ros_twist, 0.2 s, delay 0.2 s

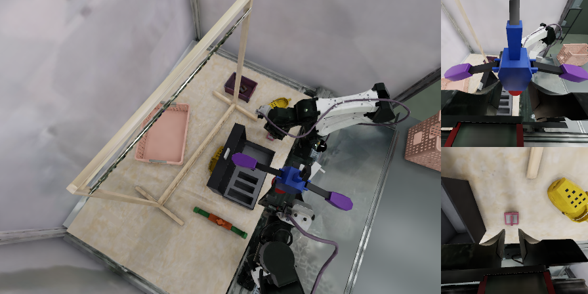R 151 -238 58, 35 0 -94, -1 -100 -1, 33. L 84 65 418, 7 -99 -8, -100 -7 1, 62. Camera 206 209 1007, 14 -27 -95, -89 -46 0

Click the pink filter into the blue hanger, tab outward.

right_twist: {linear: {x: 0.016, y: 0.000, z: -0.029}, angular: {x: 0.06, y: -0.02, z: 0.03}}
right_gripper: {position: 0.034}
left_twist: {linear: {x: 0.000, y: 0.000, z: 0.000}, angular: {x: 0.00, y: 0.00, z: 0.00}}
left_gripper: {position: 0.022}
